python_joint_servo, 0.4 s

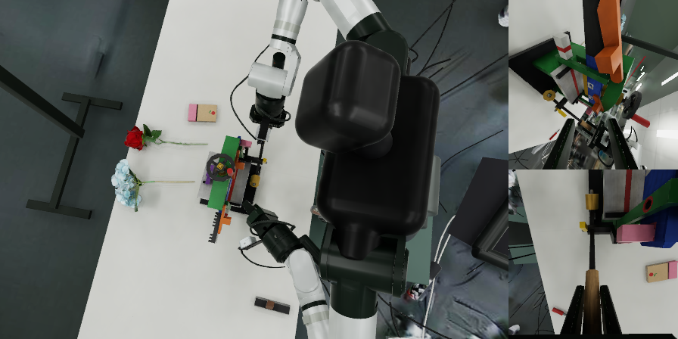R joints -86 -73 99 -128 116 -50 86, 241 -167 189, 0 16 -99, 100 -1 0, 20. L joints 5 63 -47 -131 -68 22 -115, 225 119 222, 70 -58 -41, 52 3 85, 45. Camera 198 234 1250, 5 -22 -97, -98 -22 0
right.servo_j([-1.508, -1.266, 1.721, -2.233, 2.020, -0.876, 1.498])
right.gripper.move(0.020)
left.servo_j([0.079, 1.103, -0.816, -2.289, -1.191, 0.390, -2.001])
left.gripper.move(0.045)

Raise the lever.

right.servo_j([-1.527, -1.239, 1.714, -2.243, 2.026, -0.926, 1.540])
right.gripper.move(0.000)
